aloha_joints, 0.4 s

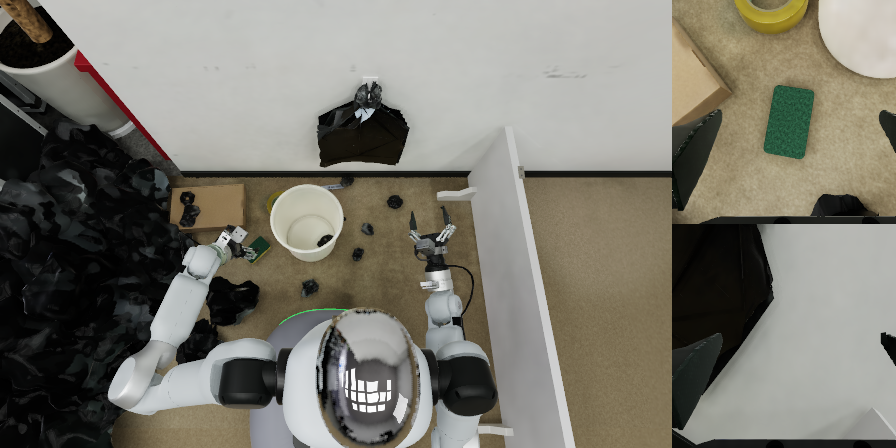R joints -90 83 37 112 -30 23 3, 464 -232 468, 97 14 20, -1 -79 61, 100. L joints 73 -36 -21 -97 -25 36 25, 430 365 214, 47 -23 -85, -56 -82 -9, 100. Camera 36 40 1557, 33 0 -95, 1 -100 0
[1.266, -0.623, -0.372, -1.699, -0.434, 0.634, 0.439, 1.00, -1.572, 1.451, 0.649, 1.959, -0.525, 0.401, 0.053, 1.00]

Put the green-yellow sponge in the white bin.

[0.984, -0.680, -0.098, -1.488, -0.349, 0.747, 0.501, 1.00, -1.572, 1.451, 0.649, 1.959, -0.525, 0.401, 0.053, 1.00]
